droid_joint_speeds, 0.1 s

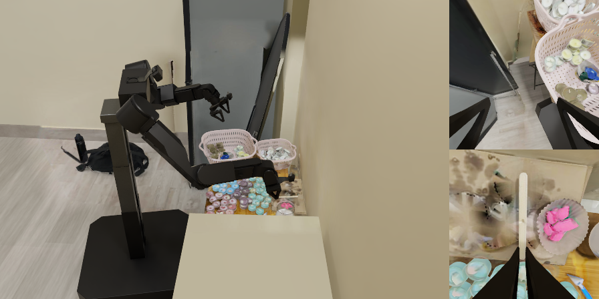R joints -44 17 40 -50 -41 -23 65, 590 -256 26, 28 -4 -96, -13 -99 0, 8. L joints 12 -43 -9 103 48 -9 -71, 438 301 161, 51 -26 -82, -45 -89 0, 99. Camera 133 -1609 1255, 13 82 -56, 99 -16 0

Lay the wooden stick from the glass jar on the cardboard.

[0.00, 0.00, 0.01, 0.05, 0.00, -0.02, 0.01, 0.99, 0.00, 0.00, 0.00, 0.00, 0.00, 0.00, 0.00, 0.01]
